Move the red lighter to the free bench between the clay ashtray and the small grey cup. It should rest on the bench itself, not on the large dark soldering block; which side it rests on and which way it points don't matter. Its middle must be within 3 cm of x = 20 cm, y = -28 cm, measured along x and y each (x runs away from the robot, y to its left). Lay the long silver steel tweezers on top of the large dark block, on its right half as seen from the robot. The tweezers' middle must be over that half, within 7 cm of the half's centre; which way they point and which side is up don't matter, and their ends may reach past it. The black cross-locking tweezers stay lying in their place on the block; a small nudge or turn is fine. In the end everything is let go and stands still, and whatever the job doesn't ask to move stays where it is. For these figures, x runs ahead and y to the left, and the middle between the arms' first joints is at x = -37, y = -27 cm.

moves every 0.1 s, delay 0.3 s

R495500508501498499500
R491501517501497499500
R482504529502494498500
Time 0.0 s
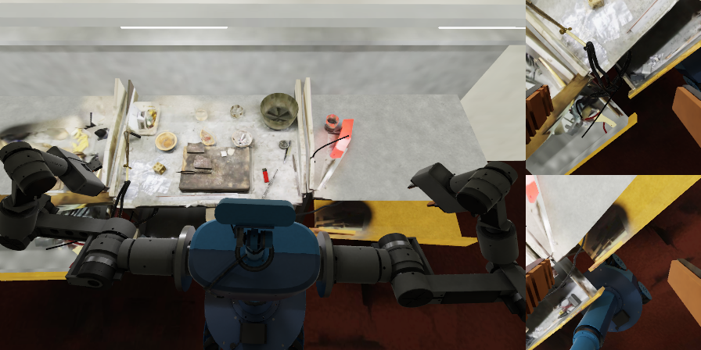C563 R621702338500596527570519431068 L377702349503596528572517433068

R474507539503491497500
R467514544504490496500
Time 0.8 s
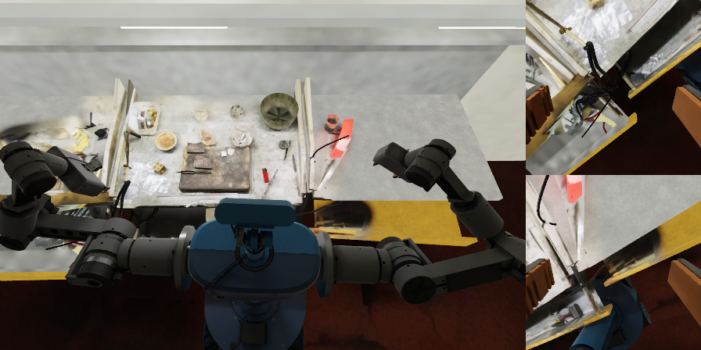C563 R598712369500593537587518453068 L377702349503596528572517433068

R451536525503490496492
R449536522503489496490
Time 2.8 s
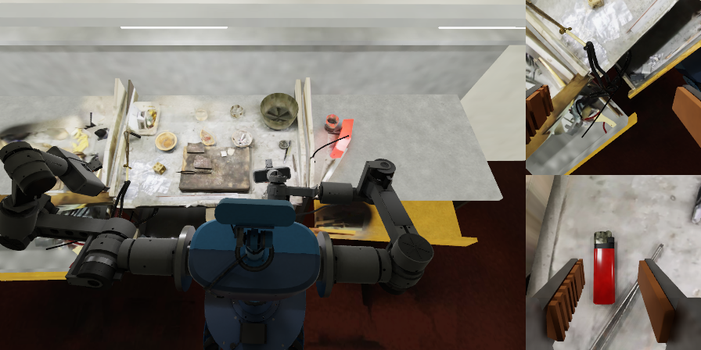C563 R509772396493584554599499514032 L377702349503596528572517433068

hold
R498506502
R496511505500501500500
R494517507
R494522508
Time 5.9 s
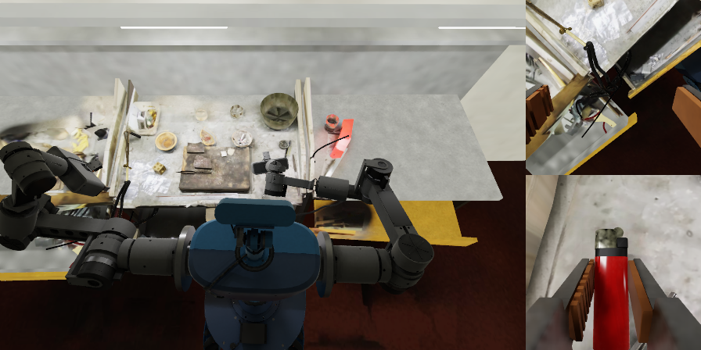C563 R507775412487584553597499525019 L377702349503596528572517433068

R501512530
R499516519
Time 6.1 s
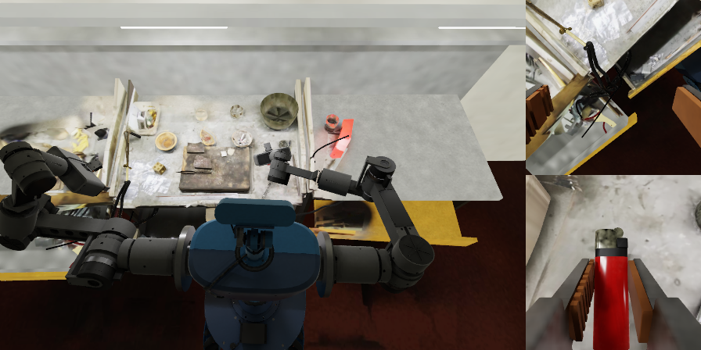C563 R509775422483584551594499533019 L377702349503596528572517433068

R497518510
R497514504
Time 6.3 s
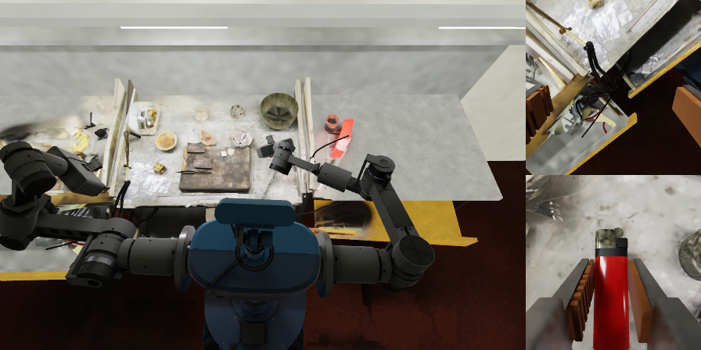C563 R510776429482584551594499535019 L377702349503596528572517433068

R499510501
R499505500500499500514
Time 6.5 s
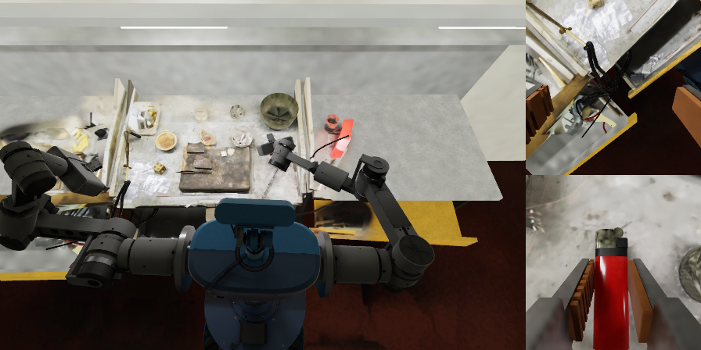C563 R510780432481584551594500535019 L377702349503596528572517433068

R499502500500499500513
R500500500500500500509
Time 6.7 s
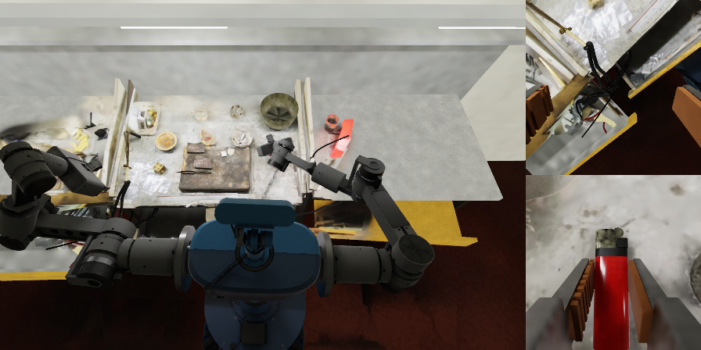C563 R509782432481584551594500535019 L377702349503596528572517433068

hold
hold
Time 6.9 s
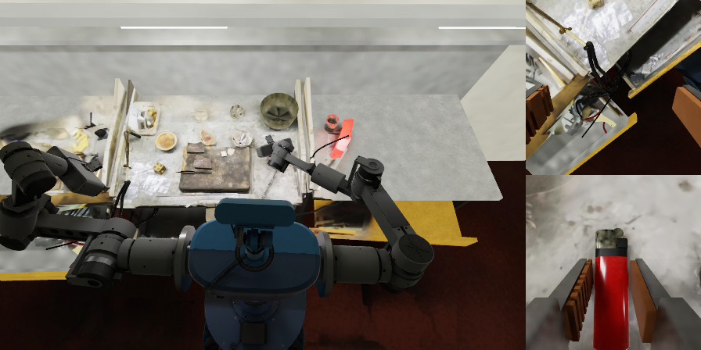C563 R509783432481584551594500535032 L377702349503596528572517433068

hold
hold
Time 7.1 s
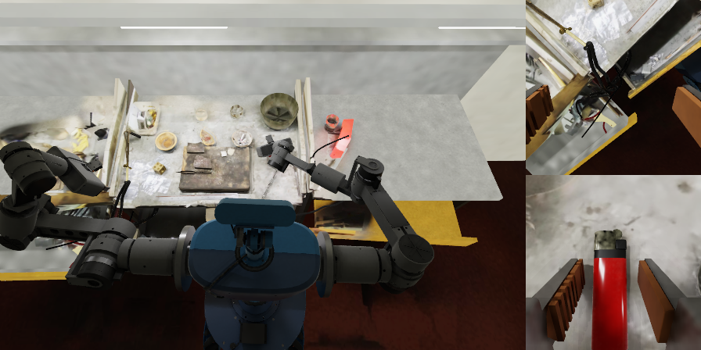C563 R509783432481584551594500535031 L377702349503596528572517433068

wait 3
R500491498
R501482496
R503474488500501500500
R504470481500503500500
R504480471501509500500
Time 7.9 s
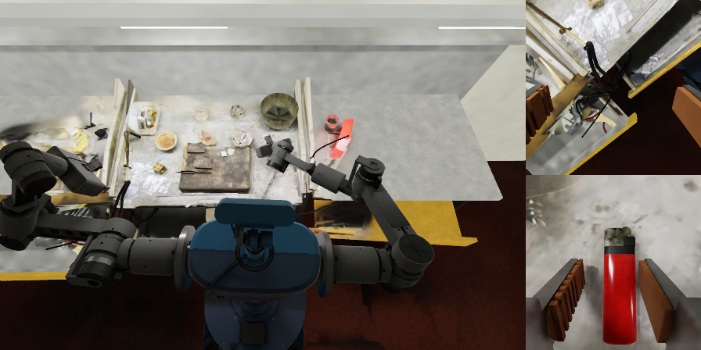C563 R508779431480584551593500536031 L377702349503596528572517433068

R503491463501515501500
R502499459500521502500
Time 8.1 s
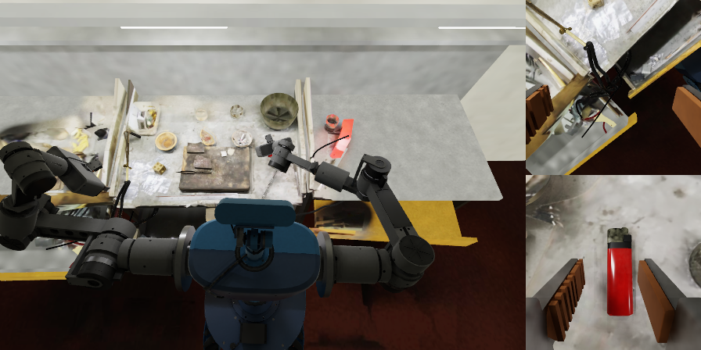C563 R509773426481584551594501534031 L377702349503596528572517433068

R502502459500527503500
R500503456500528503494
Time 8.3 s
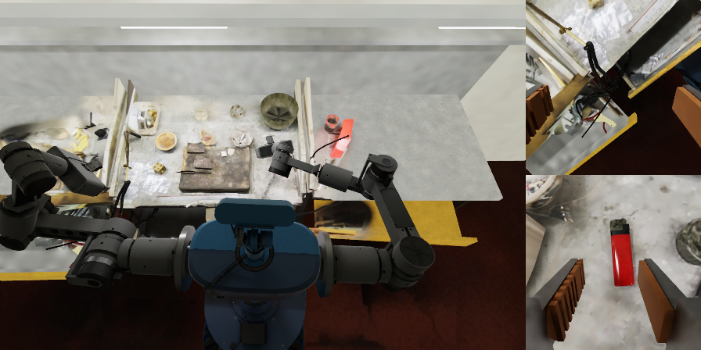C563 R509770419486583554598502522031 L377702349503596528572517433068

R499503455500527502494
R499503454500523502500
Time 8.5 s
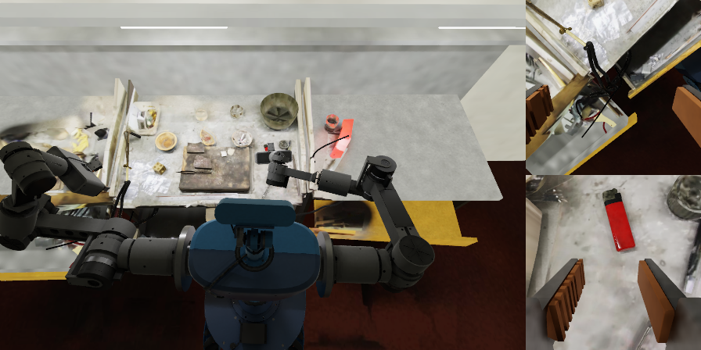C563 R510771410496583555600504500031 L377702349503596528572517433068

R497503451500519502500
R499503463500512501500
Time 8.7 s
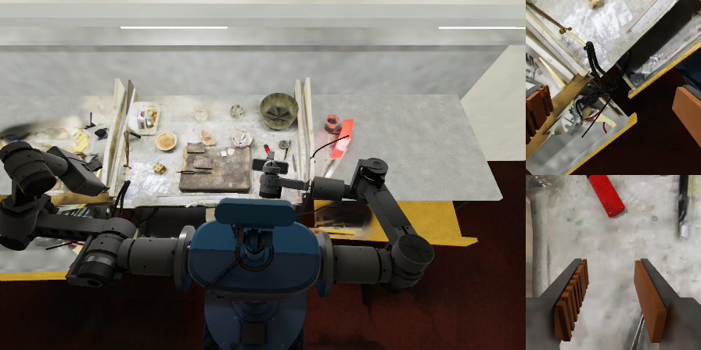C563 R510772400506583555597507479026 L377702349503596528572517433068

R498502474500504500500
R500501488
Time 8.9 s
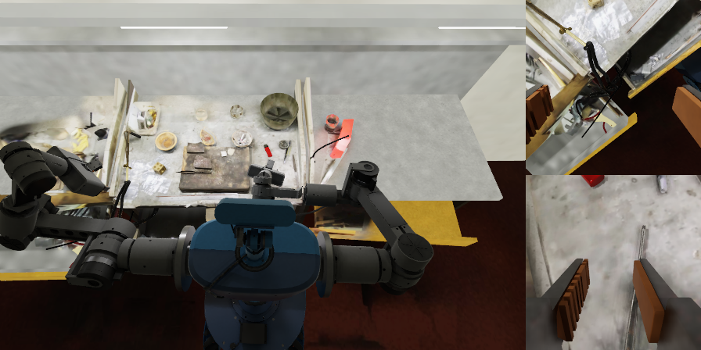C563 R510773391514583554593508463026 L377702349503596528572517433068

R500500497
hold
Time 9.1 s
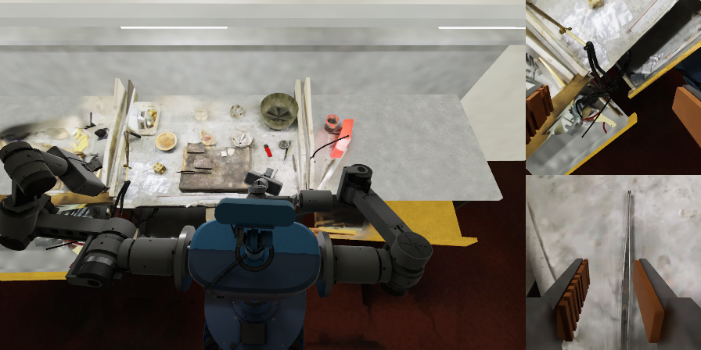C563 R509773385516583553591508460026 L377702349503596528572517433068

hold
R501510501
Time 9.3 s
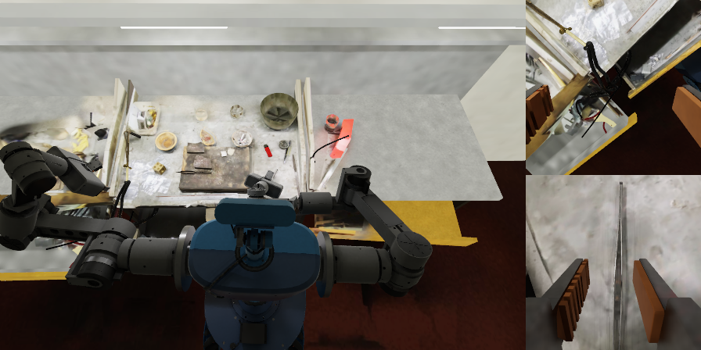C563 R509773384516583553591508460026 L377702349503596528572517433068

R503521501500499500500
R503523502
R502520503
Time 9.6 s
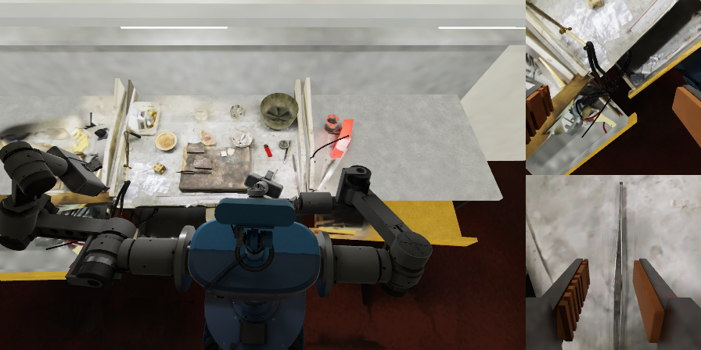C563 R509774384516583554591508460026 L377702349503596528572517433068

R501513502500500500487
R501507500500500500487
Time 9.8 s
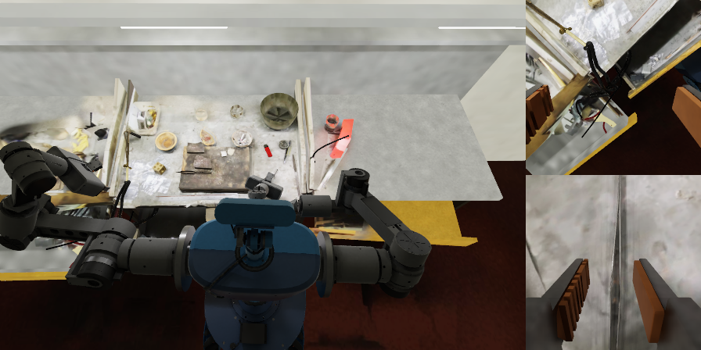C563 R509778384515583554592508461026 L377702349503596528572517433068

R500503499500499500484
R500501500499499500488
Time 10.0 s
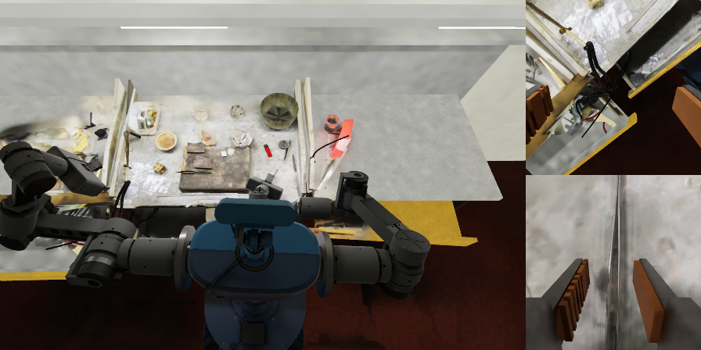C563 R510782385515583554592508461016 L377702349503596528572517433068

R500500500499500500494
R500500500500500500494
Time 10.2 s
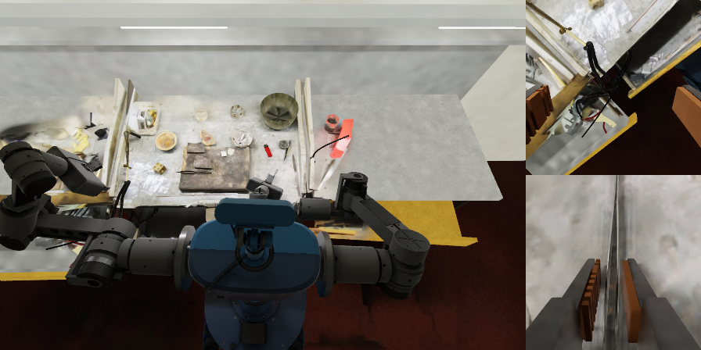C563 R510783385515583554592508461007 L377702349503596528572517433068

R500500500500500500494
R500491500
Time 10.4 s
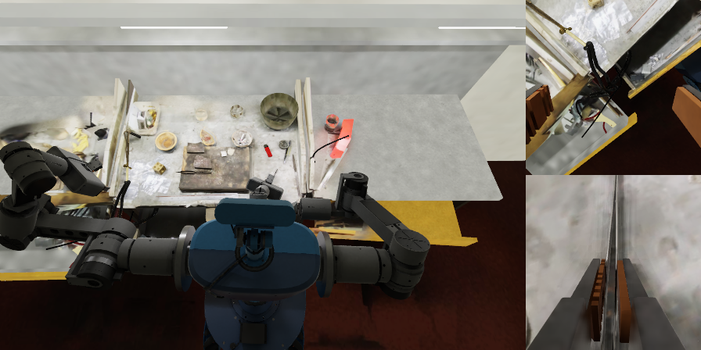C563 R510783385515583553592508461007 L377702349503596528572517433068

R500481500
R500473500
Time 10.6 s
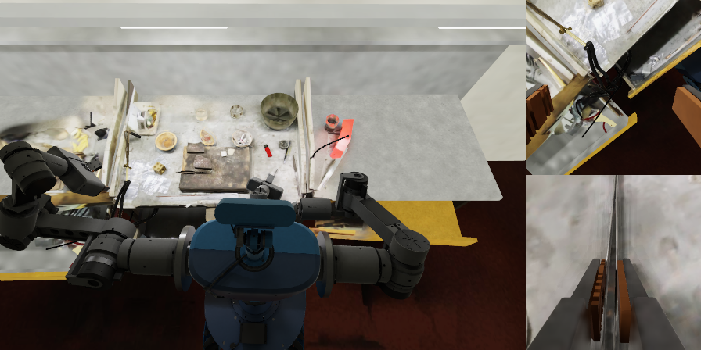C563 R510783385515583553592508461007 L377702349503596528572517433068

R500468501
R500480501
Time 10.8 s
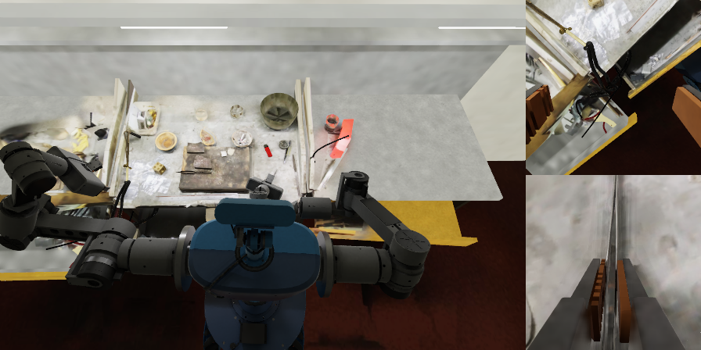C563 R510780385515584553592508462007 L377702349503596528572517433068

R500494501
hold
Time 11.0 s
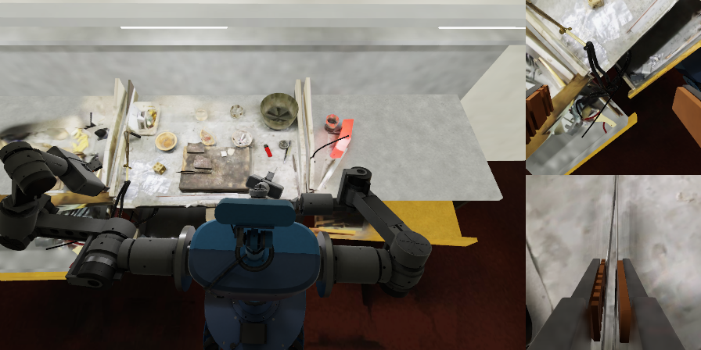C563 R510773385514584553592508461007 L377702349503596528572517433068

hold
hold
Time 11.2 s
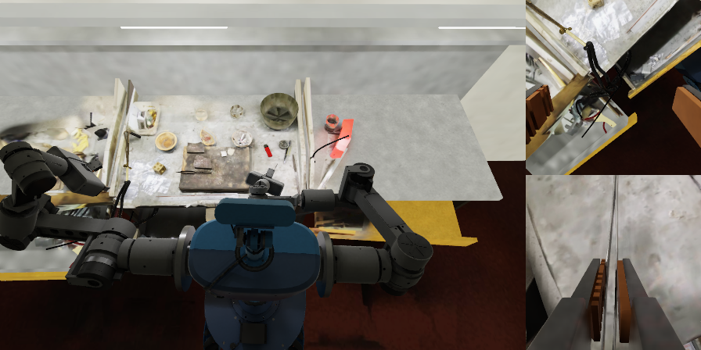C563 R510771385514583553592509462007 L377702349503596528572517433068

R492499503500496500494
R483498505500493500494
R477497506500484500495
R474497507500476500494
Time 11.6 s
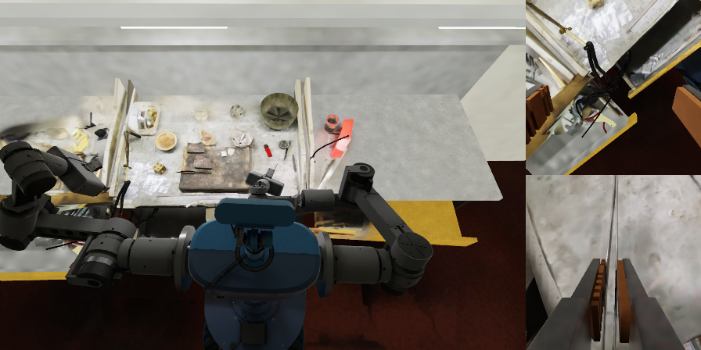C563 R509771386514584553593508463007 L377702349503596528572517433068

R477497508500472501495
R480498507500471501495
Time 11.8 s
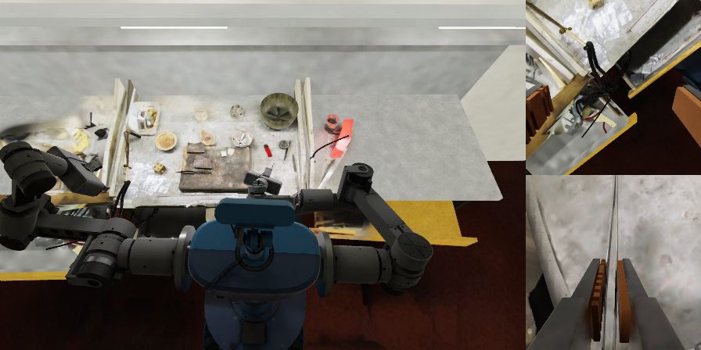C563 R504771387508584554596508474007 L377702349503596528572517433068

R482498507501471501494
R482498506500470500495
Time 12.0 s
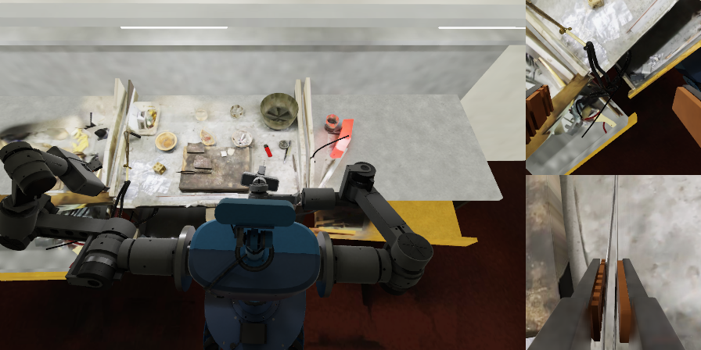C563 R498770388496584554600508496007 L377702349503596528572517433068

R481498507500470500495
R481497507500471501495
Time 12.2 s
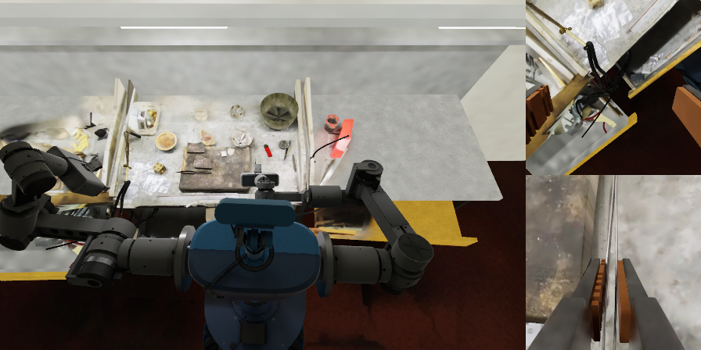C563 R494770390483583552598508518007 L377702349503596528572517433068

R480497507500472501495
R478496507500474501495
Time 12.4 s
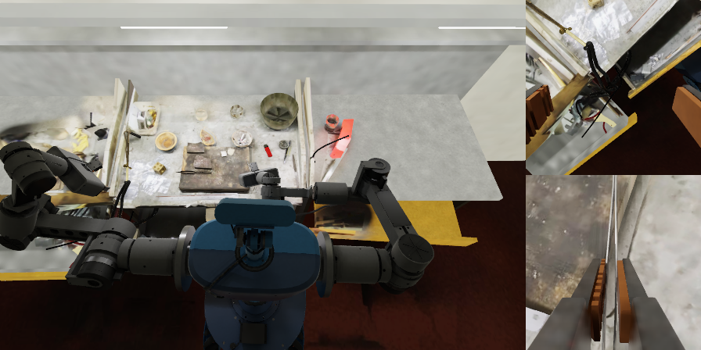C563 R490769391471584547591508542007 L377702349503596528572517433068

R475499507499482501495
R474502508499489500495
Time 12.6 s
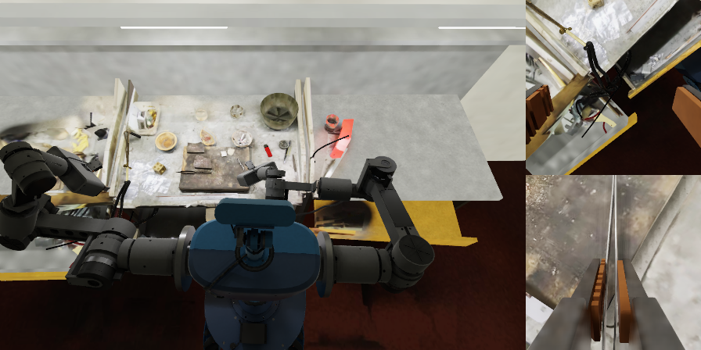C563 R485769392462584539579508561006 L377702349503596528572517433068

R478511505500494500495
R483518503
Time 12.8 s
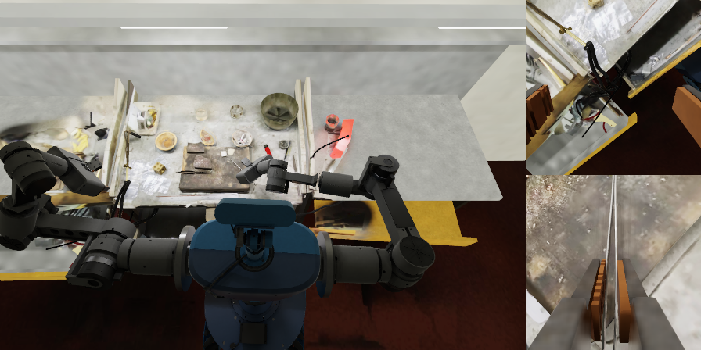C563 R482769394457584534571508570006 L377702349503596528572517433068

R491516500
R497511498
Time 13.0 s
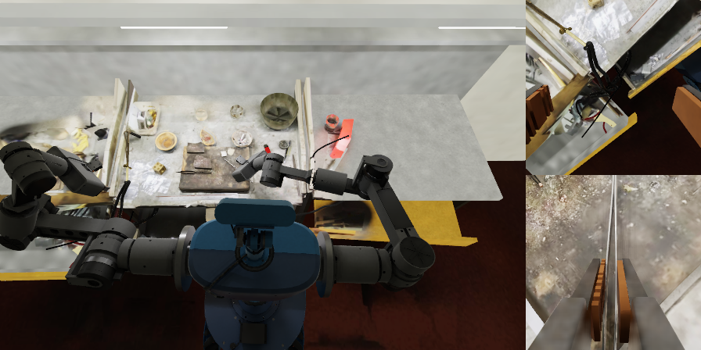C563 R477770396455584531566508575006 L377702349503596528572517433068

R499505499
R499501500
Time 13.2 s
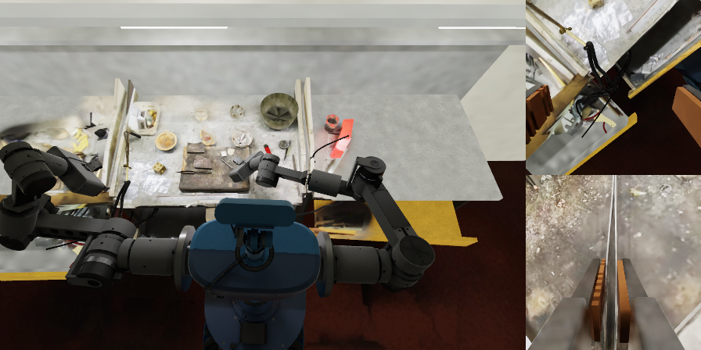C563 R474774397455584531566508575006 L377702349503596528572517433068

hold
hold
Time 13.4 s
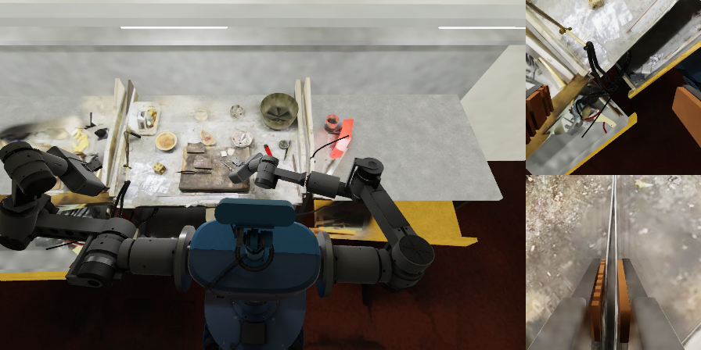C563 R474775397455584531566508575006 L377702349503596528572517433068

hold
R500501500500500500523
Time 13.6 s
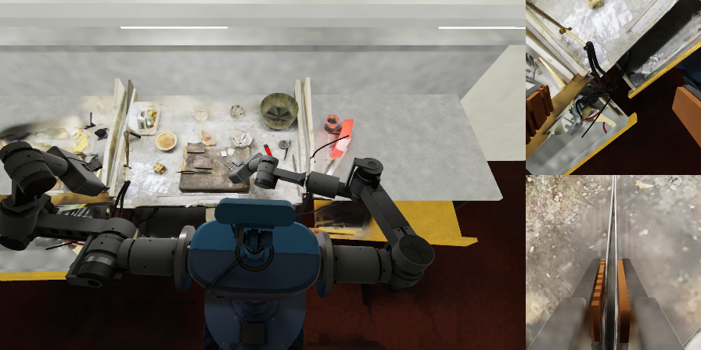C563 R474775397455584531566508575006 L377702349503596528572517433068

R500500500500500500523
R500500500500500500511
hold
